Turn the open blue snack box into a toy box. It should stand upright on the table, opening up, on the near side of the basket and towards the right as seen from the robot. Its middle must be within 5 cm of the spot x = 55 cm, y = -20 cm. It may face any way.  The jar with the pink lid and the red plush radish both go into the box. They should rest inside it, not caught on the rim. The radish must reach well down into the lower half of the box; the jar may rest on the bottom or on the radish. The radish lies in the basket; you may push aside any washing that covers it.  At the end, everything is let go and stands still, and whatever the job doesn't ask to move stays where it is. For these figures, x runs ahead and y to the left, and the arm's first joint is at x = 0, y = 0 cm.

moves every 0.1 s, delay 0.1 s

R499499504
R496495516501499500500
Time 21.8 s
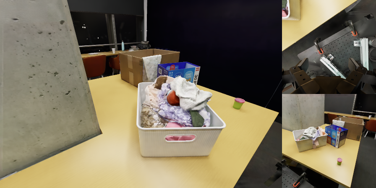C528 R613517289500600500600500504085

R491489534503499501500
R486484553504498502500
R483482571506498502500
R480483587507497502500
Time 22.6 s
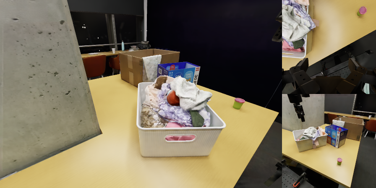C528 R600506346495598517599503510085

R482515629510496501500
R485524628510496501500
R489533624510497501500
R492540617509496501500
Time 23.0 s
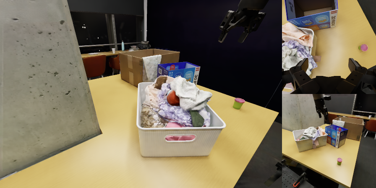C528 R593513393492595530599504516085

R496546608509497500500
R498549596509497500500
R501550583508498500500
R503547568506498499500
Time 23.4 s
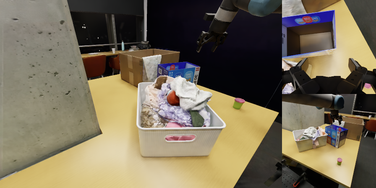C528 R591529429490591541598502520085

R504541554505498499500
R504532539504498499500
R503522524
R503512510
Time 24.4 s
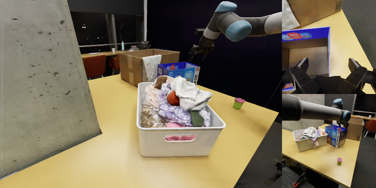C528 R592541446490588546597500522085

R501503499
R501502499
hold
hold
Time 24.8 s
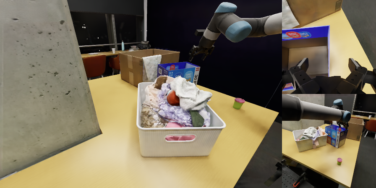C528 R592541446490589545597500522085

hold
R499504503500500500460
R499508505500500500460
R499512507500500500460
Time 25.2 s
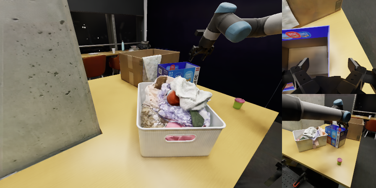C528 R592543447490589545597500522067

R499512506500500500467
R499512507500501500482
R499512507501501500492
R498512507
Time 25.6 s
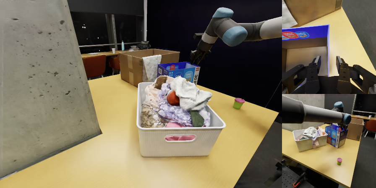C528 R592547449490589545598500522034

R498512507
R498513507
R497513507
R497513507
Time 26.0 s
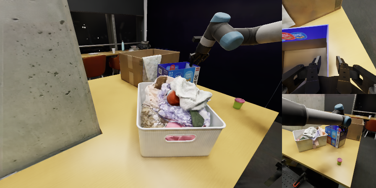C528 R591551451490588546598500522034

R498513507
R498508504
R498503502
hold
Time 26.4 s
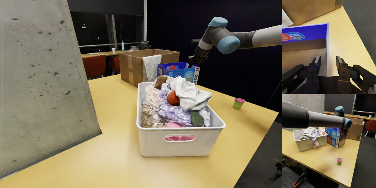C528 R591555453490588546598500522034

hold
R499500500500500500466
R499500500500500500466
R499500500500500500469
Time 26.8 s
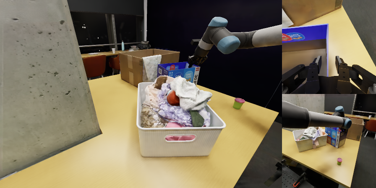C528 R591554453490588546598500522016

R499499500500500500484
R499499500500500500494
R499499500500500500494
R499495500500500500494
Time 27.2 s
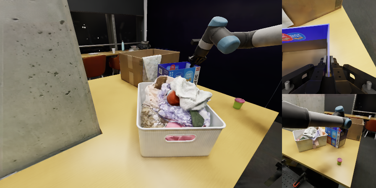C528 R591554453490588546598500521006

R500490501
R501486503
R502484504
R504484506
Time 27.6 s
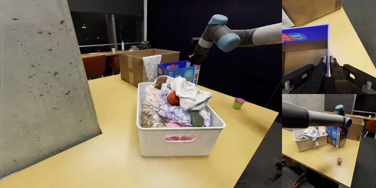C528 R591551454490588546598500522006

R505486507
R506487508
R506487508
R506487508
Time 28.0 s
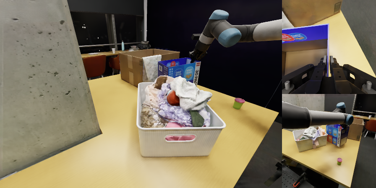C528 R592546456490588546598500522006

R506487508
R505492505
R504497502
R503500500
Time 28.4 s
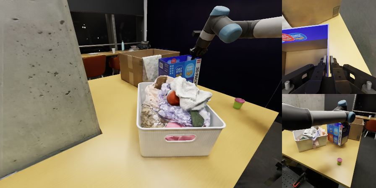C528 R593543458490588546598500522006

R503499501
R503498501
R503498501
R502499500
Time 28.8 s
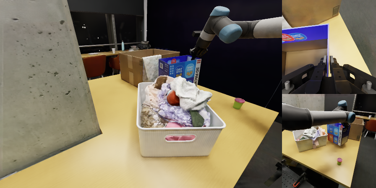C528 R593543458490588546598500522006

R501497500
R501497500
R500497500
R500498500
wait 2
R500499499500501500494
R502500496499504501494
R504501491497508501494
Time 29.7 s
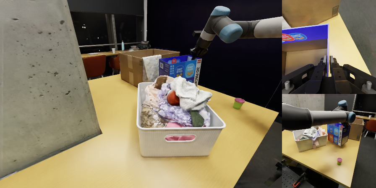C528 R594543458491588546598500520006

R505502486496512501494
R507503482495516501494
R508504477495520501494
R510504472495523501494
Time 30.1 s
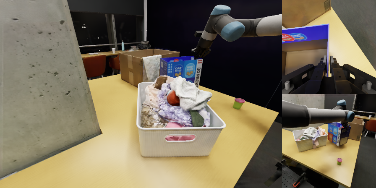C528 R597543452498591542600502501006

R511503468496525500494
R513503465496526500494
R513502463497527499494
R514502460498528499494
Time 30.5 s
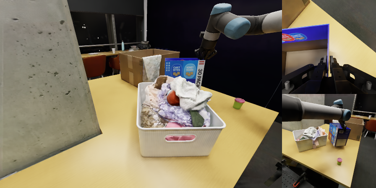C528 R603544440511593536595502468006

R515501459499528498494
R516501459500527497494
R516500460501526497494
R515500461502525496494
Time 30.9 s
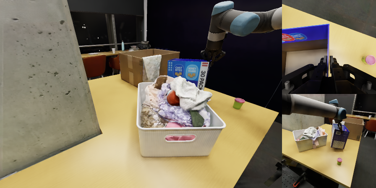C528 R609544426525592530578499437006

R514499463503523497494
R512499466503520496494
R511499470503517497494
R509500476503513497494
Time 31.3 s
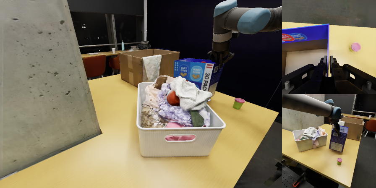C528 R615544413537590525558499418006

R506500482503510498494
R502500488502506498494
R499500494
R498501498
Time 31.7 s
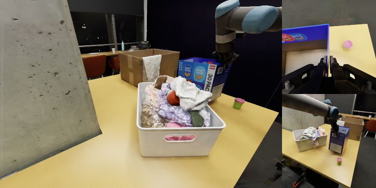C528 R617543409541588524550500413006

R498501499
R498501499
R499501499
hold
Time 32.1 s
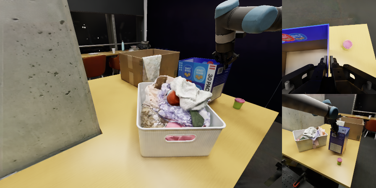C528 R617543409541588524550500413006

hold
R499500492499501501494
R497499472499505501494
R495497443499510502494
R495496416500515501494
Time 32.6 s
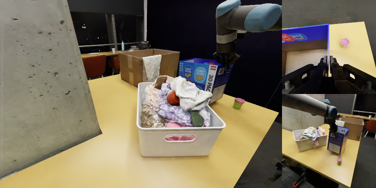C528 R616544399541589520545499411006

R499497397500517501494
R503500387500519500494
R508504386500519500494
R510507395501517499494
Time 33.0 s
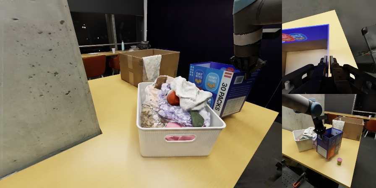C528 R617544360544589510523499403006

R511508415501514499494
R508506445501509499494
R504503476500504499494
R501501494
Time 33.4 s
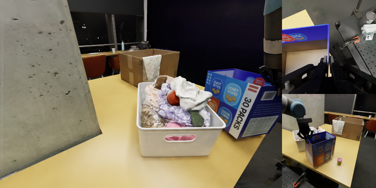C528 R620546336547588505510500400006

hold
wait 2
R500505500
R500511500
R500515501
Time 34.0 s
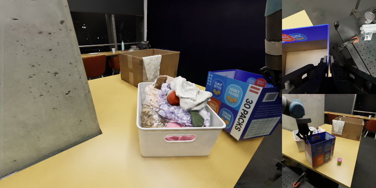C528 R620547336547588505510500401006

R500516501
R500516500
R500516500
R500511500
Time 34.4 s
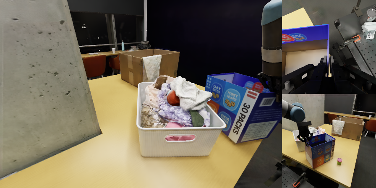C528 R620552336547588505510500401006

R500506500
R500502500500500500540
R500502500500500500540
R500501500500500500540
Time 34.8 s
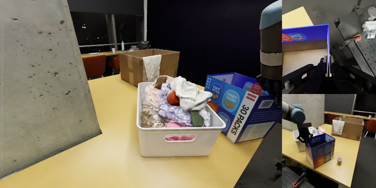C528 R620554336547588505510500401020

R500500500500500500540
R500495500500500500540
R500490500500500500540
R500486500500500500528
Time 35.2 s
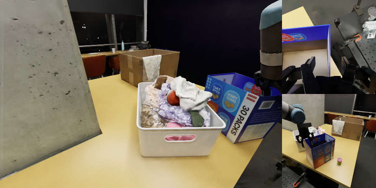C528 R620553336547588504510500401069

R500484500500500500516
R500484501
R500483501
R500483501
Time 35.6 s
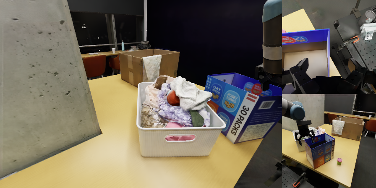C528 R620548336547588504510499401085

R500482501
R500483501
R500483501
R500487501
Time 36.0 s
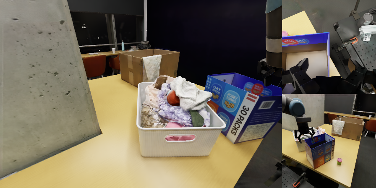C528 R620543336547588504510499401085

R500492501
R500496501
R500496501
R500496501
R500496501
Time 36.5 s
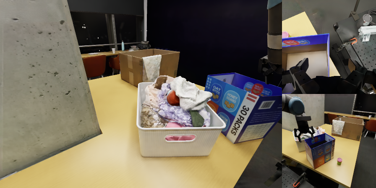C528 R620542336547588504510499401085

R500497501
hold
hold
hold
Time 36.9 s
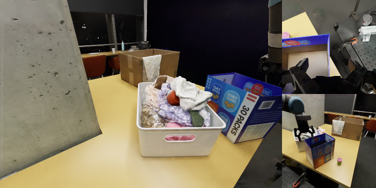C528 R620541336547588504510500401085

hold
R506500514
R523500547
R549501587500500501500
R573504608
R582507601
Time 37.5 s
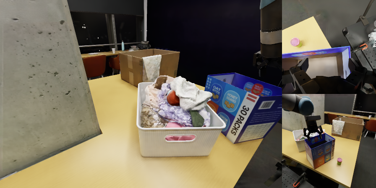C528 R634541362546589505510500401085

R564508569
R533506532
R509504508
R501503501
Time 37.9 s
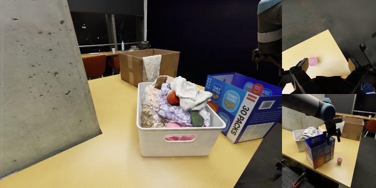C528 R650542379546589505510500401085

R501503501
R500502500
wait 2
R500503501499498500500
R500509504497496502500
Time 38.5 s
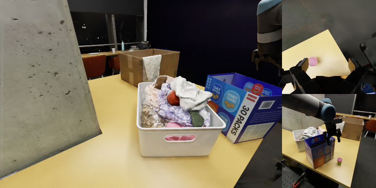C528 R650543379546589505511500401085

R499518507495492504500
R499526511492489507500
R498533514491485509500
R498538517490482511500
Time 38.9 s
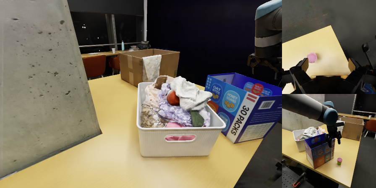C528 R650551383539592502524492403085

R498541518491479513500
R498543519491478513500
R499543519492477514500
R499543519494477514500
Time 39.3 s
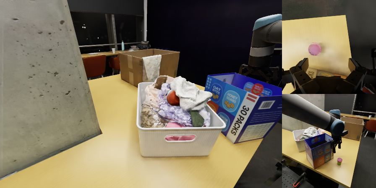C528 R649566390523597500551488415085

R499540518496477514500
R499536517497479512500
R499532515498481511500
R500526513499484509500
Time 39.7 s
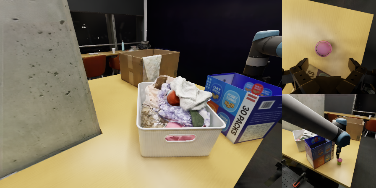C528 R649580396507600499574494433085

R500520510500488507500
R500511506500493504500
R500505503500497502500
hold
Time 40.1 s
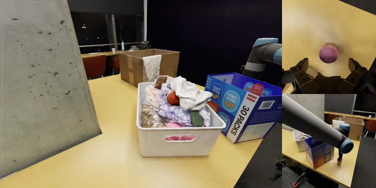C528 R649585398500600500581499441085

hold
hold
hold
R501506501500500500488
R501511501500500500488
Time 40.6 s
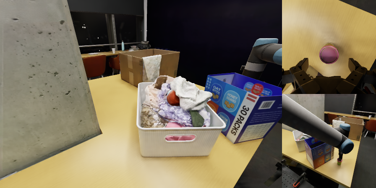C528 R649586398500600500581500442084

R501516500500500500489
R501516500
R501517499
R501517499
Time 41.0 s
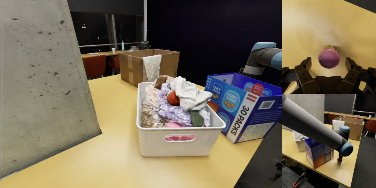C528 R649591399500600500581500442073

R501517499
R501517499
R501511499
R501505498
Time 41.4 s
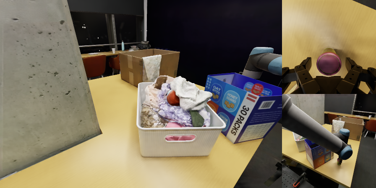C528 R649597399500600500581500442073

R500501498
hold
hold
R500500499500500500460
R500500499500500500460
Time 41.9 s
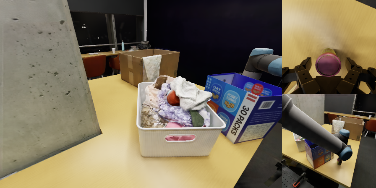C528 R650597399500600500581500442071

R500499500500500500460
R500499500500500500460
R500499500500500500460
R500499500500500500460
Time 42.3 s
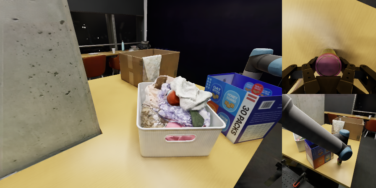C528 R650597399500600500581500442043

R500494500500500500460
R500489500500500500460
R500485501
R500484502
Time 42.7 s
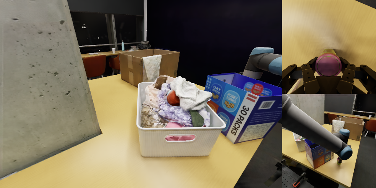C528 R650595398500600499581499442043

R500484502
R500484501
R500484501
R500483502501500500461
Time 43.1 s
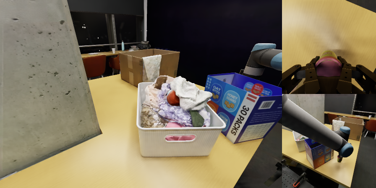C528 R650590398500600499581499442039

R500483502501500500461
R500483502501500500461
R500489501
R500493502
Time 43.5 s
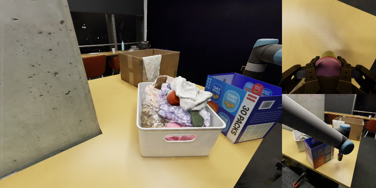C528 R650585398500600500581500442039

R500497501
R500497501
R500497501
R500497501
R500498501
hold
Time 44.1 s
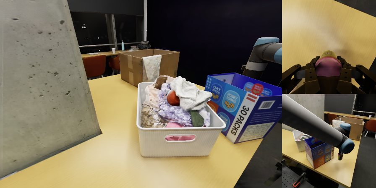C528 R650585399500600500581500442039

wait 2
R500484497500497500490
R501445487500490500490
R501400471500482500490
R501374455500477500490
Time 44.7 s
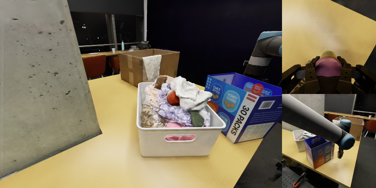C528 R650568394500600500587500451039

R500381448500477500490
R500417458500483500490
R500462479500492500490
R501491495
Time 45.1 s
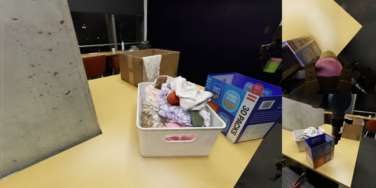C528 R649534379500600500596500472039

hold
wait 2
R475499484500491500490
R424496442500471500490
R387495400500453500490
